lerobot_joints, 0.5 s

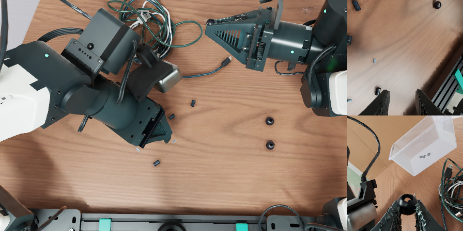R joints 9 96 27 61 -69 28, 299 -57 186, 24 97 -4, 78 -22 -58, 14. L joints -38 77 42 -36 32 -7, 160 24 108, -9 -58 -81, -55 -65 53, 26. Camera -8 -9 685, 32 2 -95, 3 -100 -1
{"right_j1.pos": 8.6, "right_j2.pos": 95.6, "right_j3.pos": 27.0, "right_j4.pos": 60.7, "right_j5.pos": -68.7, "right_j6.pos": 28.3, "right_grip.pos": 15, "left_j1.pos": -37.5, "left_j2.pos": 76.8, "left_j3.pos": 41.9, "left_j4.pos": -36.1, "left_j5.pos": 32.0, "left_j6.pos": -7.2, "left_grip.pos": 28}

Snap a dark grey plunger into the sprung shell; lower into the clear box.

{"right_j1.pos": 8.3, "right_j2.pos": 95.6, "right_j3.pos": 27.1, "right_j4.pos": 60.4, "right_j5.pos": -68.7, "right_j6.pos": 28.3, "right_grip.pos": 8, "left_j1.pos": -57.7, "left_j2.pos": 93.1, "left_j3.pos": 51.3, "left_j4.pos": -45.9, "left_j5.pos": 3.3, "left_j6.pos": -7.6, "left_grip.pos": 28}
